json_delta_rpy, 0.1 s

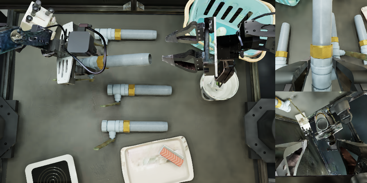R 191 -85 253, 0 92 -39, -88 18 43, 59. L 184 99 149, -3 -66 -75, -100 4 1, 37. Camera 15 -5 734, 15 -2 -99, 1 -100 2

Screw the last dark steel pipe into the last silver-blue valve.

{"right": {"position": {"x": 0.5, "y": -0.2, "z": -2.4}, "rotation": {"roll": 0.0, "pitch": -0.2, "yaw": 0.1}, "grip": 0.91}, "left": {"position": {"x": -0.1, "y": 0.3, "z": -1.8}, "rotation": {"roll": -0.7, "pitch": 0.0, "yaw": 0.3}, "grip": 0.00}}
